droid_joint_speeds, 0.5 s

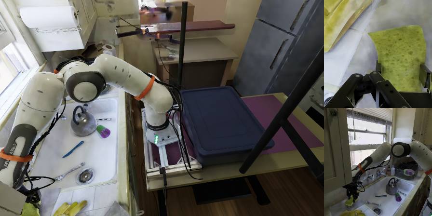R joints 17 46 8 -92 15 139 83, 607 334 43, -10 28 -95, 95 30 -1, 57. Camera 49 618 865, -10 -72 -69, -99 14 0

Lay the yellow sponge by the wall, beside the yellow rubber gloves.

[0.00, 0.02, 0.00, 0.01, 0.00, 0.01, 0.00, 0.80]
